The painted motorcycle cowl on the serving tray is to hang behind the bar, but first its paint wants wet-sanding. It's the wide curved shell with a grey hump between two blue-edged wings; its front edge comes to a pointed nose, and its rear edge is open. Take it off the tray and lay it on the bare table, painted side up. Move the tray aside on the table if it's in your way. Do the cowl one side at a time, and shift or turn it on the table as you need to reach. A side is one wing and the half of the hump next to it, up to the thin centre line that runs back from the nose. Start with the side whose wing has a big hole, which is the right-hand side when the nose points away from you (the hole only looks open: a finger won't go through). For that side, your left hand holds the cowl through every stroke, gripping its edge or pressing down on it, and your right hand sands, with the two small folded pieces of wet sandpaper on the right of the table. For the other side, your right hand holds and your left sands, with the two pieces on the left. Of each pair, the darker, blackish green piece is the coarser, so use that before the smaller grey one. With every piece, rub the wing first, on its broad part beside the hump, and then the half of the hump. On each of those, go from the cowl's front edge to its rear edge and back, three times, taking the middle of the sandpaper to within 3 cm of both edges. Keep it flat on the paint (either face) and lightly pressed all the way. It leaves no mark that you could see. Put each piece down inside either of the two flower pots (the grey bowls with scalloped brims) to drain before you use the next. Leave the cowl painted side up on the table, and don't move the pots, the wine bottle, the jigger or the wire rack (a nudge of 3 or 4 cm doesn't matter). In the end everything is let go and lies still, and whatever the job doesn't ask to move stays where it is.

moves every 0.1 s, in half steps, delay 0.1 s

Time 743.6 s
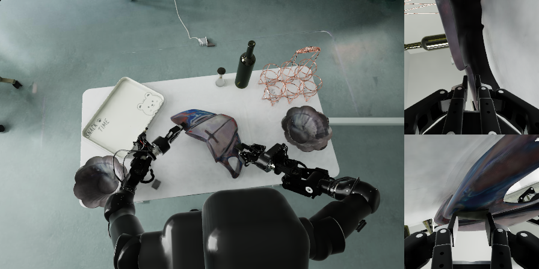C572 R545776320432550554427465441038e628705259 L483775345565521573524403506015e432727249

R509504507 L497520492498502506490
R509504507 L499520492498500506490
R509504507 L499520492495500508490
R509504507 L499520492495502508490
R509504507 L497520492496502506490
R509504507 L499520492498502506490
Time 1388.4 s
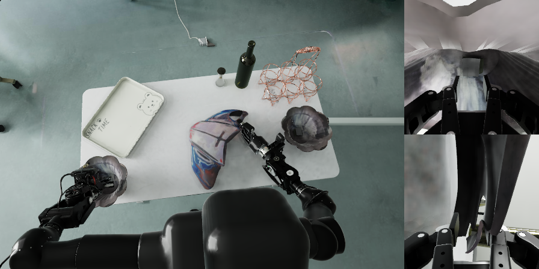C572 R546780351443522579491403521035e605730253 L394784283495591541600501509039e398673221

R506488499 L498426496
R504490498 L498446498
R511486493 L498446498
R517482487 L504434496
R517486491 L500446502
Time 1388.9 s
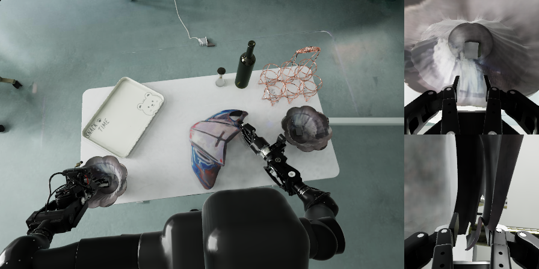C572 R547779349443522579491403521036e607730251 L395769281495591541600501509039e400661217

R521486484 L502448502
R528480474 L512438505
R533472469 L517430515
R529464470 L522434520
R520450474 L528440524
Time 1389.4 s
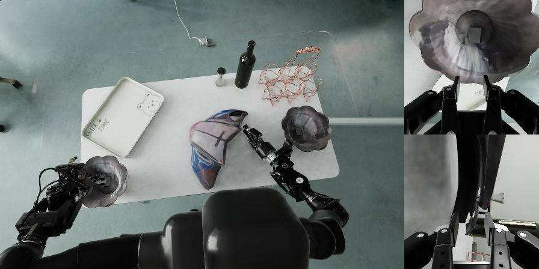C572 R553776342443522579492403521036e614727245 L397755283495591541600501509039e404651213

R516442477 L530442527
R512438481 L519464516
R509446483 L505486506
R507454487
R504470494
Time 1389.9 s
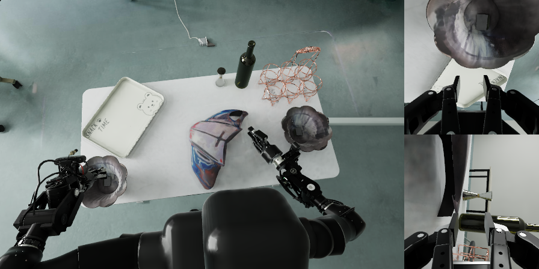C572 R556765336443522579492403521036e622722238 L401746286495591542600502509039e405649211

R504474496
R502472496
R502472496
R502474498
R502476498
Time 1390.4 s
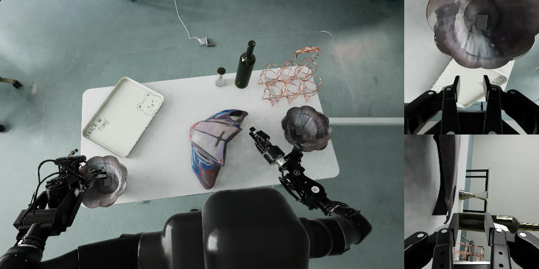C572 R557761334443522579491403521036e625719236 L401746286495591542600502509039e405649211

R502476498
R502478498
R502478498
R500484500
R500488504
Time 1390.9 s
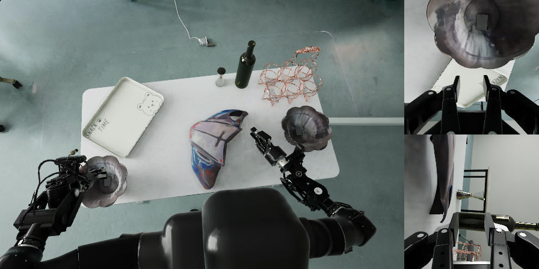C572 R557758333443522579491403521036e627717235 L401746287495591542600502509039e405649211

R500490504
R500490504
R500488504
R500488504
R500490504
R500494502
R500496502
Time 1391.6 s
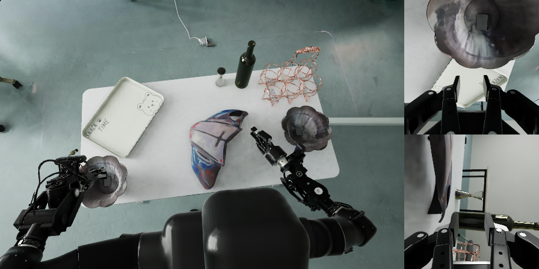C572 R557757333443522579492403521036e627717235 L401746287495591542600502509039e405649211

hold
hold
hold
hold
hold
